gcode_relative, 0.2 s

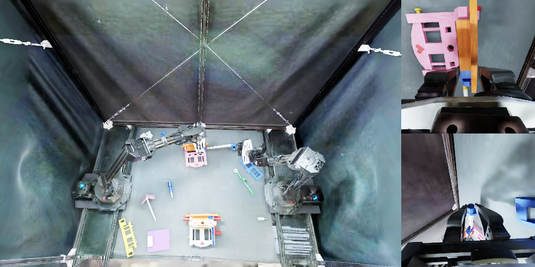R 289 -227 46, 71 36 -61, -62 -8 -78, 18. L 266 -4 70, 8 1 -100, 99 10 8, 27. Camera -262 9 1215, 47 -1 -88, 2 -100 2

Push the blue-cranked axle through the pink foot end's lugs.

T1 G91 G1 X0.0 Y0.0 Z0.0 A0.0 B0.0 C0.0 S0.0
T2 G91 G1 X0.0 Y0.0 Z0.0 A0.0 B0.0 C0.0 S0.0
